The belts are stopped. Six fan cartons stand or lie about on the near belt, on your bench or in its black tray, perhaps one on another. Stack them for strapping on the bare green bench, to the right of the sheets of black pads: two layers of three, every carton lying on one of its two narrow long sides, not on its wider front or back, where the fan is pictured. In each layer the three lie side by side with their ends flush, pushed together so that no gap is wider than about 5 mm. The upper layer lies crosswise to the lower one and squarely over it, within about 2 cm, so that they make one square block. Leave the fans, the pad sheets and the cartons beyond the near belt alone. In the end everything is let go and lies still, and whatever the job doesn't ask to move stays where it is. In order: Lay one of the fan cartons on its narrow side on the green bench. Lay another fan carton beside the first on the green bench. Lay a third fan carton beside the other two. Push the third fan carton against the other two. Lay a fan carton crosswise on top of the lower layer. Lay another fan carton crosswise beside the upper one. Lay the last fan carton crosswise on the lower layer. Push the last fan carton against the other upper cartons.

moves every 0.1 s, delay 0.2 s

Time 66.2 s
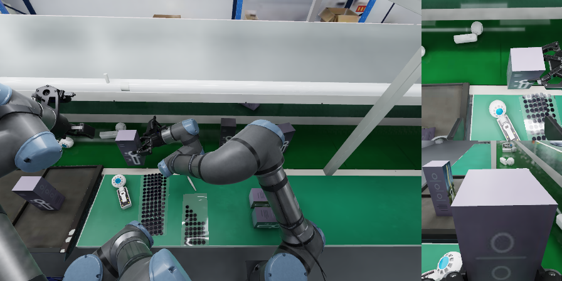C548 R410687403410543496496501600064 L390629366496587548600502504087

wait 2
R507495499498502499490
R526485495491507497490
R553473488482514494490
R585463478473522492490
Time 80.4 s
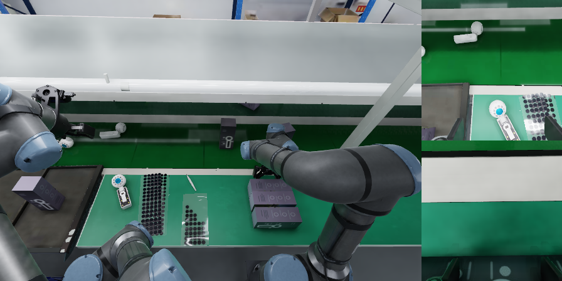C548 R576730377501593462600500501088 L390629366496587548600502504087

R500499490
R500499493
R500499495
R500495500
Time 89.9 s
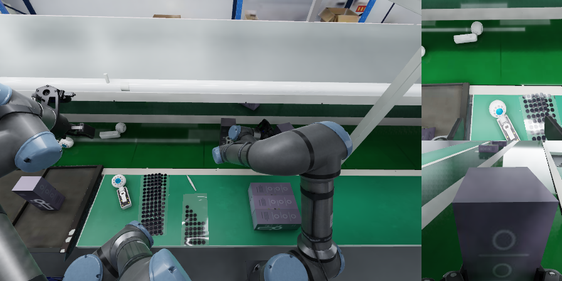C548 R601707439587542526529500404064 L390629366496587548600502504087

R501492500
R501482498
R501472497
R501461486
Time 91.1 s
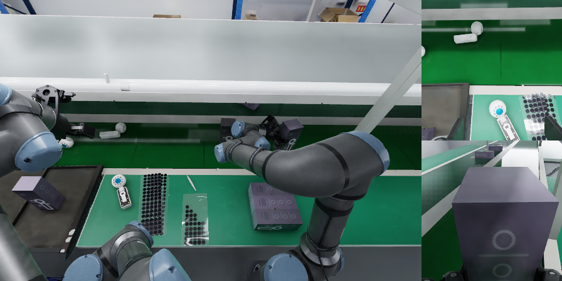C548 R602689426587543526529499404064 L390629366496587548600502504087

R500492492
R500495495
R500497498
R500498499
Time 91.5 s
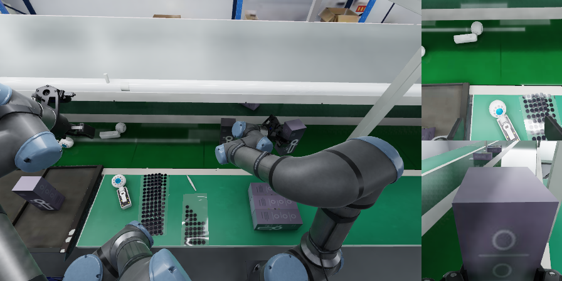C548 R602685422587543526529500404064 L390629366496587548600502504087

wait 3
R501499498502501501490
R505498491504504504490
R511498479509508510490
R517498465514513516490
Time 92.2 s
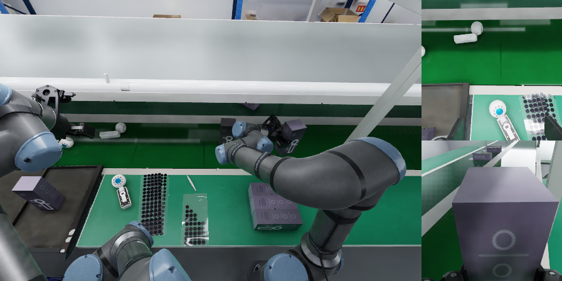C548 R602685421587543526529500404064 L390629366496587548600502504087

R522498450520519523490
R524499437526524529490
R523500425531530534490
R519502416534535539490
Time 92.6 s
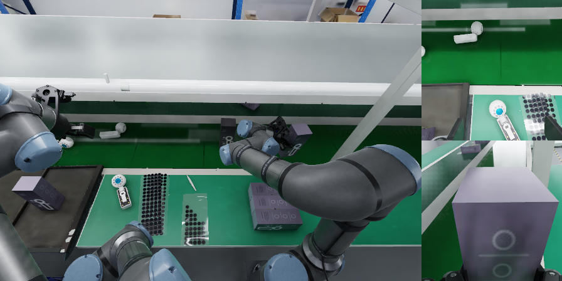C548 R605684414583550523519513403064 L390629366496587548600502504087

R513504410537539542490
R505507407538542545490
R496508406538544547490
R487509408538546548490
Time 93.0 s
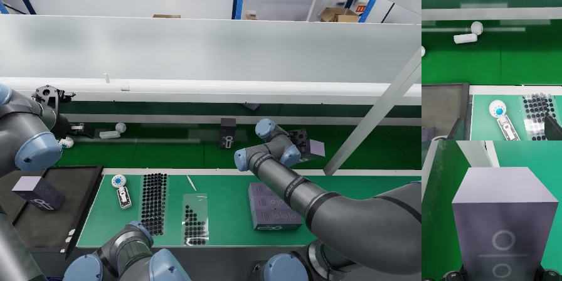C548 R610684395570569518484539410064 L390629366496587548600502504087

R478509412536546549490
R471509419534545548490
R466508426531543547490
R463506434527540545490
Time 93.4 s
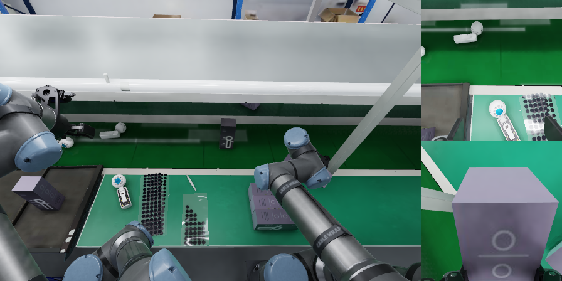C548 R609686372545587521436547439064 L390629366496587548600502504087

R462505443524536542490
R463503452520531538490
R466502461517526533490
R472501469513521527490
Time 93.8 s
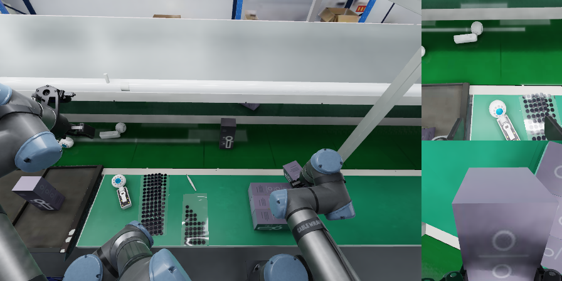C548 R601688356518593532407527476064 L390629366496587548600502504087

R479500478509515520490
R487500486506509513490
R493500493503505508490
R496500497502503504490
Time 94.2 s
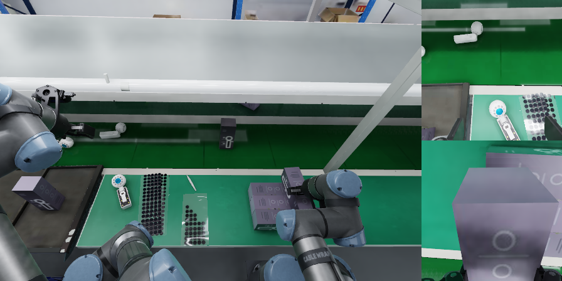C548 R594688347503591541400505496064 L390629366496587548600502504087

hold
hold
hold
hold
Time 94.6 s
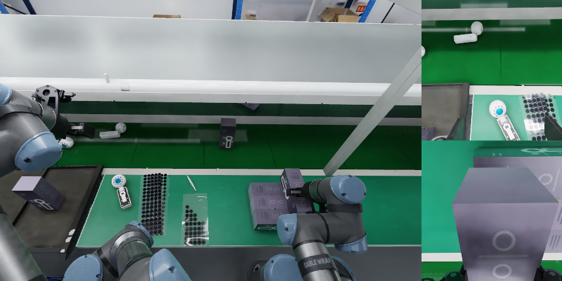C548 R592688346500591542400500499064 L390629366496587548600502504087

hold
hold
R502505501
R503510502
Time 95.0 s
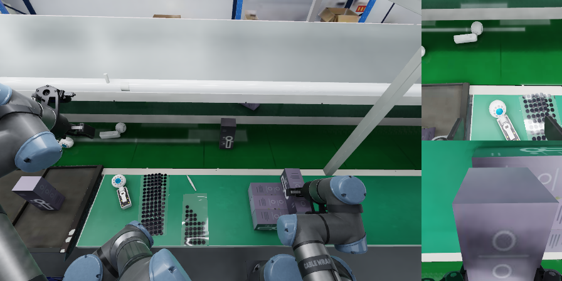C548 R592688346500590543400500500064 L390629366496587548600502504087

R503515502
R502518501
R501520501
R501521500
R500520500
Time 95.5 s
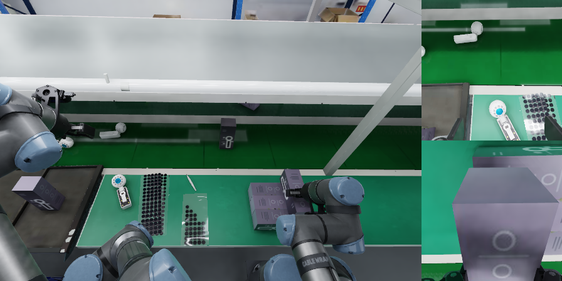C548 R593691347500590543400500500064 L390629366496587548600502504087

R500518500
R500514500
R500512500
R500508499499499500514
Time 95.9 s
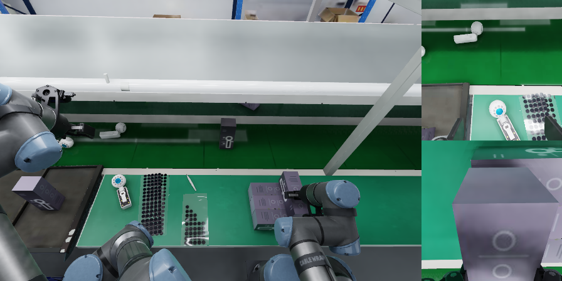C548 R593696347500590543400500500064 L390629366496587548600502504087

R500506499499499500510
R500504499499499500510
R501503500500500500510
R501497497500500500505
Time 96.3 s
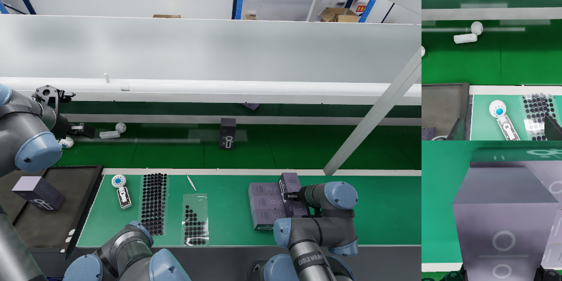C548 R593698347500590543400500499066 L390629366496587548600502504087

R501492495
R501480490
R501469486
R515458485500500500515
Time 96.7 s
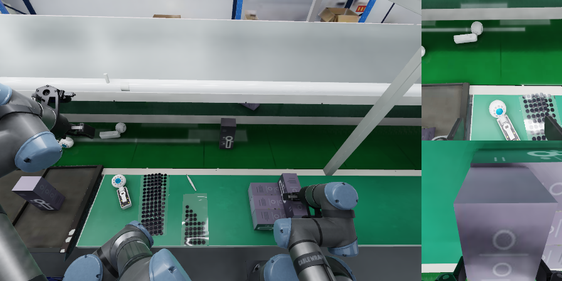C548 R593698346500591543400500499073 L390629366496587548600502504087

R529451486500500500515
R546448489500500500515
R558447493500500500514
R566449496
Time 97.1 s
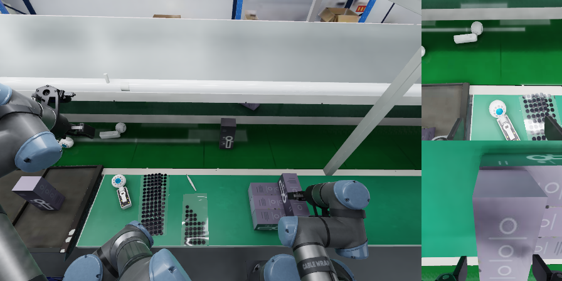C548 R596689343500590543400500499081 L390629366496587548600502504087

R571450497
R573450498
R574451498
R575451499
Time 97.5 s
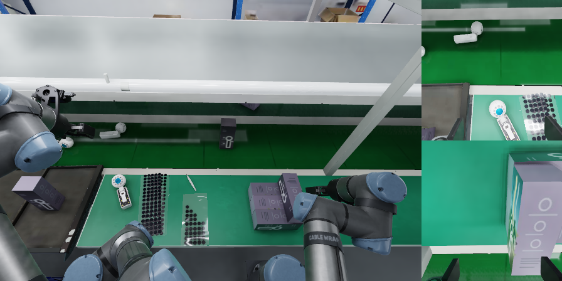C548 R610676342500591543400500499088 L390629366496587548600502504087

R575451499
R575451499
R575451498
R575451498
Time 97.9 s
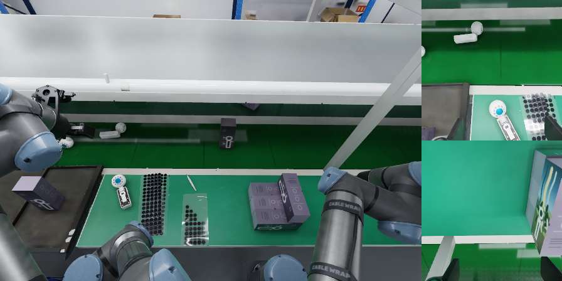C548 R628664342500591542400500499088 L390629366496587548600502504087

R575451498
R575451498
R575452498
R566457498
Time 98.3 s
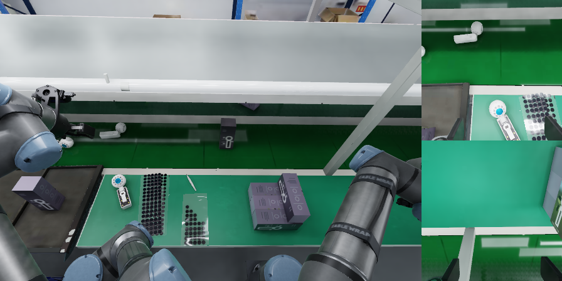C548 R646652343500591542400500499088 L390629366496587548600502504087

R558463499
R543473499
R530482499
R518489499
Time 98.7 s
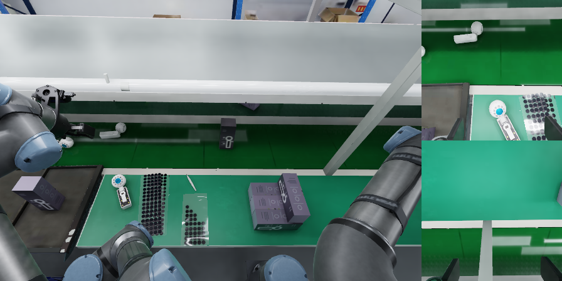C548 R662642343500591542400500499088 L390629366496587548600502504087

R510494499
R506497499
R503499499
hold
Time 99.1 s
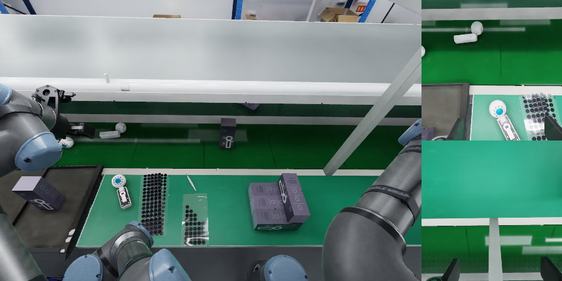C548 R667638343500591542400500499088 L390629366496587548600502504087

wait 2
L498502501
L491507503499497500500
L481514506498493501500
L468525510497488502500
L456535513496484503500
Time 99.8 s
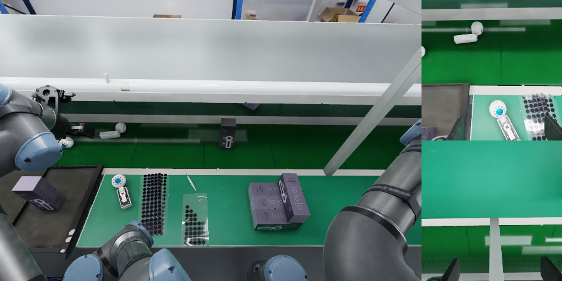C548 R668638342500591542400500499088 L389629366496587548600502505087

L446545516495479504500
L437555518495475505500
L431563518495470506500
L427569517496467507500
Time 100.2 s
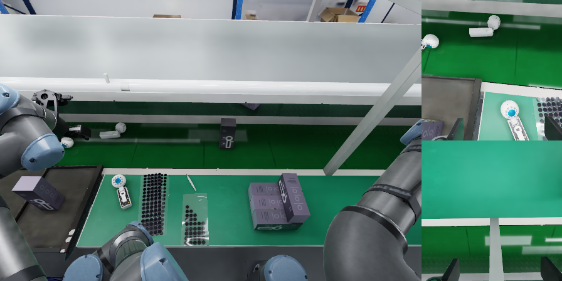C548 R668638342500591542400500499088 L380636369488589545598505517087

L426574514498463508500
L427577510500461510500
L430578505502459511500
L435577498504457513500
